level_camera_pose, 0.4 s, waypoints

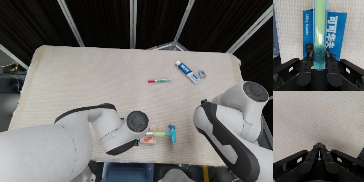R 343 705 148, 0 100 0, 37 0 -93, 1. L 13 789 74, 0 100 -1, 1 1 100, 25. Camera 863, 2 93 36, 100 -2 0
R586676287500600500537500407001 L503697269500600499501501600025

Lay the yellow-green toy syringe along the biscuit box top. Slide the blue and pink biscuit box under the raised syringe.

R586676287500600500537500407000 L504697269500600500503500600000
